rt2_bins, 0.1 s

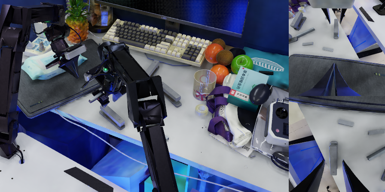R 300 122 70, 5 25 -97, 97 -25 -1, 39. L 342 292 82, -18 -69 -70, -97 24 1, 0. Camera -461 -510 1024, 61 39 -69, 54 -84 0

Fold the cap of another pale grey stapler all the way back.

0 127 128 126 126 129 128 139 128 128 128 128 128 128 255
